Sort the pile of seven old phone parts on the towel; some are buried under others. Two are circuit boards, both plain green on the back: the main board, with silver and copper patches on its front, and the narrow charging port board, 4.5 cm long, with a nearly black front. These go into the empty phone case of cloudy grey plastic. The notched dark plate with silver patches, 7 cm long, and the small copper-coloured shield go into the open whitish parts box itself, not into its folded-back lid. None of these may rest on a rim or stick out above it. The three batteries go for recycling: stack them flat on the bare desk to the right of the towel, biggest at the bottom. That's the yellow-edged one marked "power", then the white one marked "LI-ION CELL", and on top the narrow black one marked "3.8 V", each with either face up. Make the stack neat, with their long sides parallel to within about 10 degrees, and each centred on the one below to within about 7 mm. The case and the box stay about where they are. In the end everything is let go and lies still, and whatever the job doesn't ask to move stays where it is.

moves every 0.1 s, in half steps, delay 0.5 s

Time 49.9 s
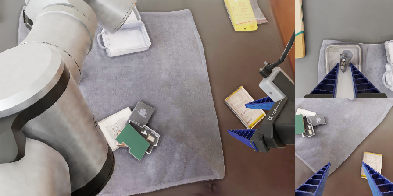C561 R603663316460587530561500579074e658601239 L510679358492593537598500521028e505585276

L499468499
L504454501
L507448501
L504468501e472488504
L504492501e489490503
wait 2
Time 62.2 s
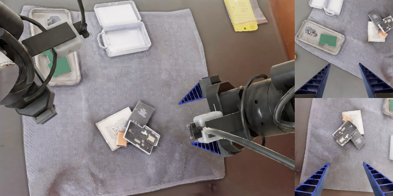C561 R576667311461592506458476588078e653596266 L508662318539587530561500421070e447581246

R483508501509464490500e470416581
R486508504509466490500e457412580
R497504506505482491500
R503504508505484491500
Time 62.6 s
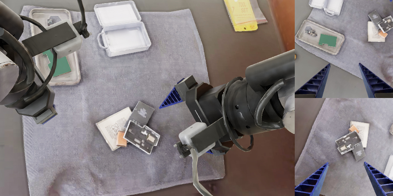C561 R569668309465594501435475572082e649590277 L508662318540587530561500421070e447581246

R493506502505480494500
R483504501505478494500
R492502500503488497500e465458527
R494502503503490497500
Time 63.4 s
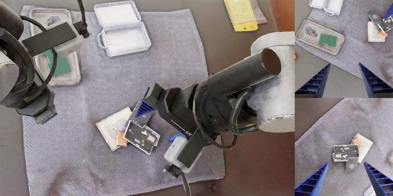C561 R561670308473596497412477541083e635568298 L508662318540587530561500421070e447581246

R496502502503492497500
hold
hold
hold
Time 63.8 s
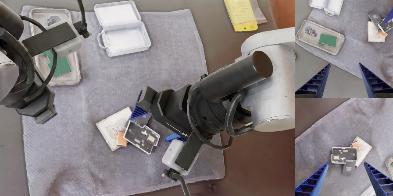C561 R559670308476597497408478531083e629562301 L508662318540587530561500421070e447581246

hold
hold
hold
R504524498499500501500
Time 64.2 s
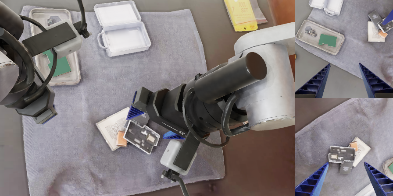C561 R558671308477597497406478528083e625559303 L508662318540587530561500421070e447581246

R506546497496500502500
R507540498
R504522504
R500510503500500500460
R500504497499500501460
R499500499499500501460e507504498
R500500500500500500460
R500500500500500500460e511510497
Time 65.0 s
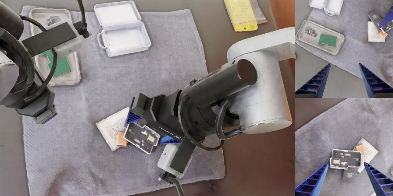C561 R559677308476597495406479528083e621560303 L508662318540587530561500421070e447581246

R500478503500506500490e524500497
R499454507499512501490e534488495
R495440520497524503490
R496438529497532503490
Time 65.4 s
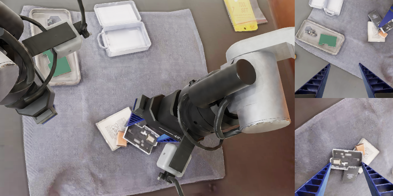C561 R559678308476597495407478528070e620559304 L508662318540587530561500421070e447581246

R497460521500520503490
R502486510e514502496
R506498503e511508497
R506500503
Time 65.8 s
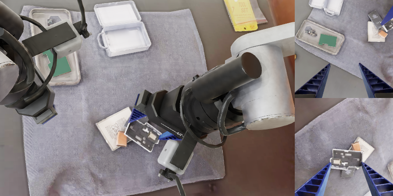C561 R558672308476597496408479534070e623558303 L508662318540587530561500421070e447581246

R504498504
R504498504
R504498504
R504498504
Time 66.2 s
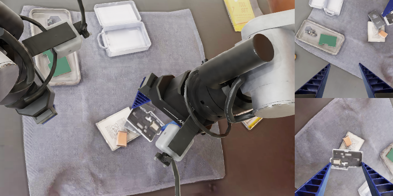C561 R557666311475597498413478544070e625555303 L508662318540587530561500421070e447581246

R504498504
R506500503
hold
hold
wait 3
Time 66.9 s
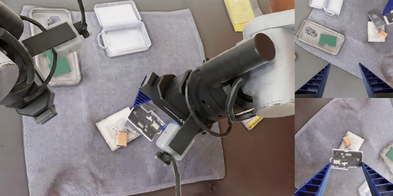C561 R557666312474597498413478544070e626555303 L508662318540587530561500421070e447581246

hold
R498500511497514503490
R494500522496530504490
R493500532496538504490
R493502532496538507490e514524494
R493502532496536507490e515528492
R497502530495538506490
R495500533495538506490
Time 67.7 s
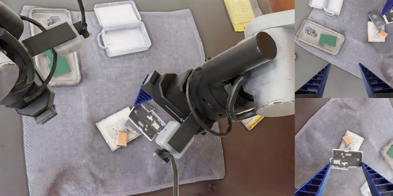C561 R557666313473596498417478551070e627556303 L508662318540587530561500421070e447581246

R496502531496538504490
R493502532497538506490
R490504526496534507490
R487504523493534507490
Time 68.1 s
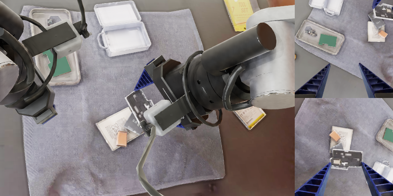C561 R556666319469595503436476573070e629560302 L508662318540587530561500421070e447581246

R486502525496536507490
R486502525496536507490e496526496
R486504522495534506490e494528495
R486504525493536507490
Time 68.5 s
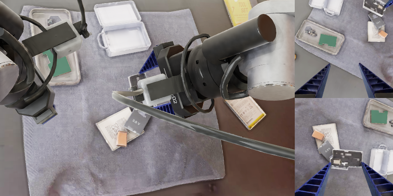C561 R556666326467594510461476589070e629562301 L508662318540587530561500421070e447581246

R484502523495536509490
R489504525495536506490
R487504523495536506490
R486502525496536507490
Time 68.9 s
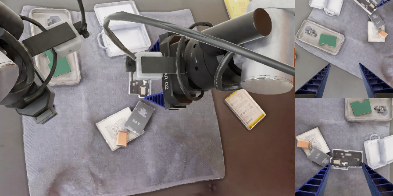C561 R555667332466592517488478597070e629565301 L508662318540587530561500421070e447581246

R487504523495536506490
R487504523495536506490
R486504525496536507490
R487504523495536506490
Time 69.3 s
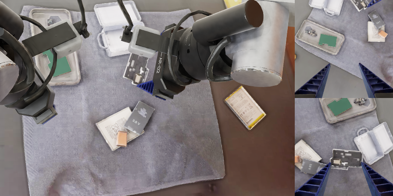C561 R554667338467591523517482597070e627569300 L508662318540587530561500421070e447581246

R487504523495536506490
R486502525495536509490e476524494
R487504523495536509490e476526494
R487504523495536506490
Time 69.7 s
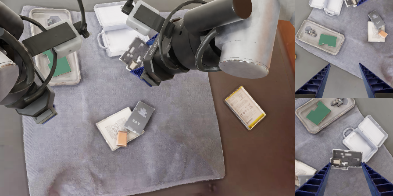C561 R553667344470591529544486589070e624572300 L508662318540587530561500421070e447581246

R484502523495536506490
R486504522496536507490
R487506520496536507490
R487524515496524504490
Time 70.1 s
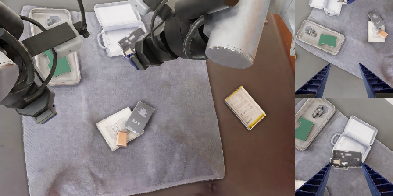C561 R552668350474590534567492573070e620575300 L508662318540587530561500421070e447581246

R488540513497512503490
R492536503499506501490
R496526496
R490514493499500501514
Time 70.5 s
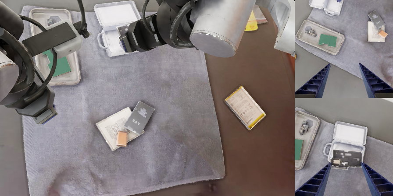C561 R551669356480590538586498552070e614578299 L508662318540587530561500421070e447581246

R490508493497498500506
R490502493
R488500495
R488500495
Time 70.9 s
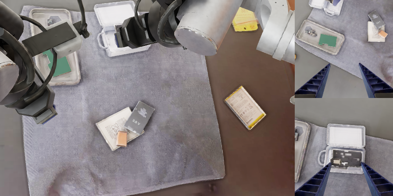C561 R551675359482590539590500543070e609581298 L508662318540587530561500421070e447581246

R488498495
R488498495
R488484495
R488468495
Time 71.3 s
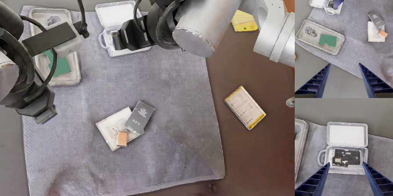C561 R551676358482591538590500543076e608581298 L508662318540587530561500421070e447581246

R495454493
R501450487
R495468490e520496502
R496488499e506506497
R497502494
R494502495
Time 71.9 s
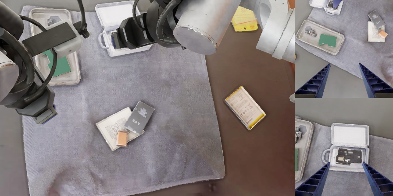C561 R550672357482591537590500544076e609580298 L508662318540587530561500421070e447581246

R494500497
R494500497
R496500496
R496500496
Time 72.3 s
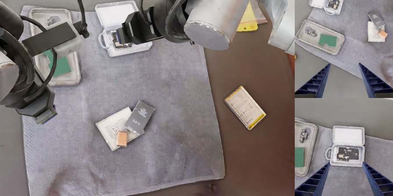C561 R550667356482591538590500544076e613579299 L508662318540587530561500421070e447581246

R496500496
R497500497
R496500499
R496500499
hold
R497502497
R497502497
R494502473500508500492
R495504449501514501492
R495508434500514500487
R501508433500516497490
R497506435500514500487
R495508434500514500491
R498508434500516500486
R491508430500516500490e496536480
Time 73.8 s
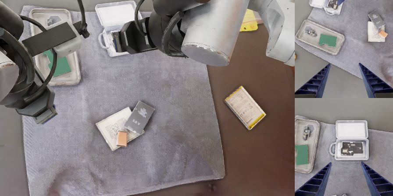C561 R549667350484590540593501536067e614580298 L508662318540587530561500421070e447581246

R486508426499514501487e490540478
R486508426497516503491
R488506430499516501492
R488508427499514501500
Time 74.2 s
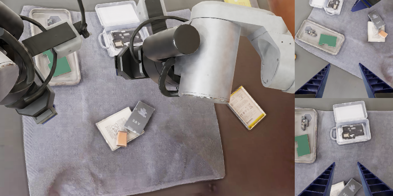C561 R550668337490590542597499523050e616583296 L508662318540587530561500421070e447581246

R491506454500506500500
R491504459500506500500
R492502458500510500500
R489506452499508501500
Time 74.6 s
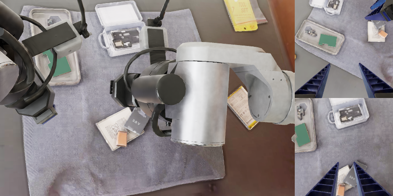C561 R550670322497590544600500508033e614590292 L508662318540587530561500421070e447581246

R490504472
R492502474499502501500
R493500475499504501500
R492502474499504501500
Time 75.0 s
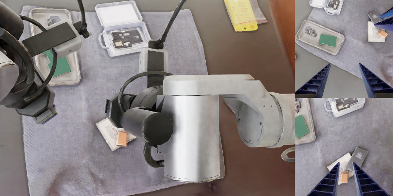C561 R550671315500590544600499501031e612593290 L508662318540587530561500421070e447581246

R492502479
R492502479500502500500
R493502481e486492506
R492502482499502501500e486488509
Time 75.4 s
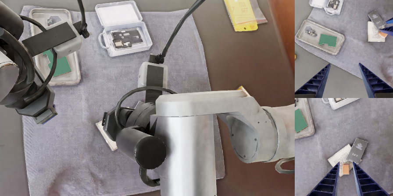C561 R549671310502590544600500496031e611596288 L508662318540587530561500421070e447581246

R492498488
R494500489
R494500492
R493500493
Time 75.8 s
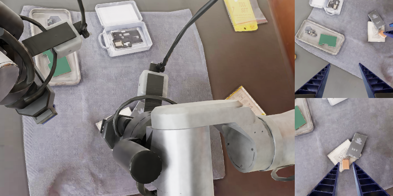C561 R549672306503590544600500493031e610597287 L508662318540587530561500421070e447581246

R493500493
R494500495
R494500495
R494500495
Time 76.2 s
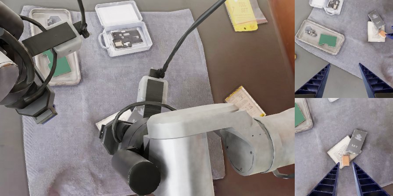C561 R549672304503590544600500492031e609596288 L508662318540587530561500421070e447581246

R494500495
R494500495
R494500495
R497500497
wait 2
R500520500
R501542501499496499500
R504538498
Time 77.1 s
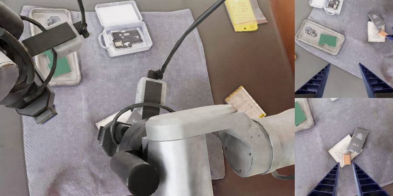C561 R548672304503590544600500492031e608596288 L508662318540587530561500421070e447581246

R503522500
R500510500500500500469
R500504500500500500469
R499502501500500500483
R499502501500500500483
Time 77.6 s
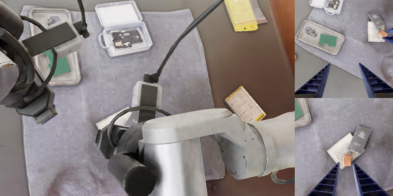C561 R548676304503590544600500494031e608597287 L508662318540587530561500421070e447581246

R500500500500500500483
R499478504500494500490
R498454509500490500490
R501440525503480500490
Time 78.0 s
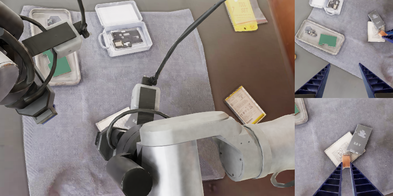C561 R549678304503590544600500494018e609597287 L508662318540587530561500421070e447581246

R503438532503470500490
R503462524501482501490
R502486513
R506500505
R507500507
R507500507e502490507
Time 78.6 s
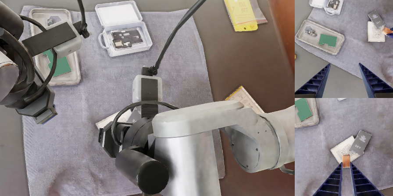C561 R548670305498590543600500506018e610594290 L508662318540587530561500421070e447581246

R507500507e500490506
R506498508
R505500507
R506500508
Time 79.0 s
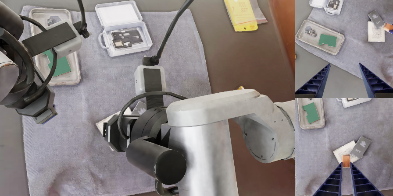C561 R547666306494590543599501511018e612591292 L508662318540587530561500421070e447581246

R506500508
R506498508
R506498508
R506500508
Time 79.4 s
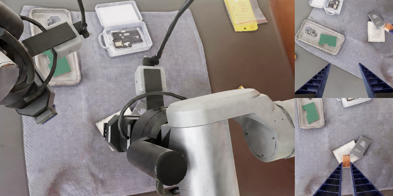C561 R547666306494590543599501512018e613589293 L508662318540587530561500421070e447581246

R507502534501498499490
R510504560501494499490
R514502580501494499490
R513502579501494499490
R511502580503496500490
R513504579503494500490
R514502580501494499490
R514502580501496499490e504496501
R513500581503496500490e501500501
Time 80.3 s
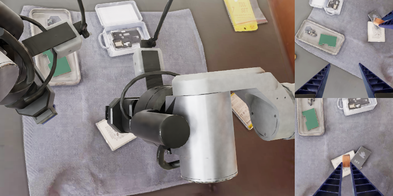C561 R547668316492590542598500518018e614587295 L508662318540587530561500421070e447581246

R511506574501496499490
R509504573501494499490
R504502573501492501490
R504502573501492501490
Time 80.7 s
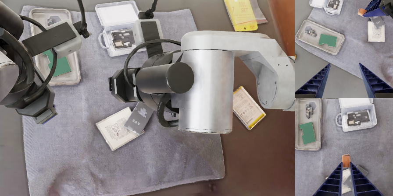C561 R548669330489590542597500524018e616583296 L508662318540587530561500421070e447581246

R504502573501494501490
R503520556
R503538538500498500490
R502528515
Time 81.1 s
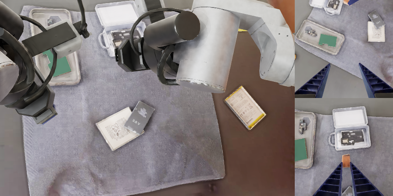C561 R550670345488590542595499530018e614582297 L508662318540587530561500421070e447581246

R506518508
R500516503
R499512499500500500514
R500504500500500500509
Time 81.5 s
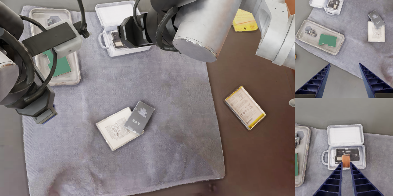C561 R550673358485590542594500534018e610582297 L508662318540587530561500421070e447581246

R500500500500500500506
hold
hold
hold
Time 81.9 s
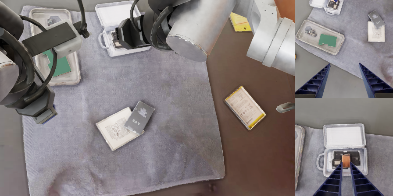C561 R551677359485590541594500535019e606584296 L508662318540587530561500421070e447581246

R500486500
R500472500
R506456500
R510450495e536490505
R504468498e523498502
R504490501
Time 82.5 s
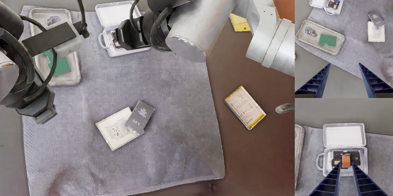C561 R550677358485590541594500535027e607584296 L508662318540587530561500421070e447581246

R512498505
R510498507
R510498507
R510498507
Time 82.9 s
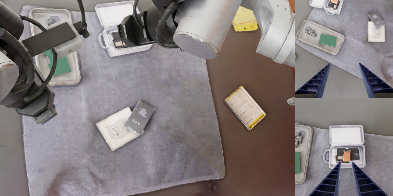C561 R549669356484590541593500536027e610582298 L508662318540587530561500421070e447581246

R510498507
R510498507
R510498507
R506500505
R503500503
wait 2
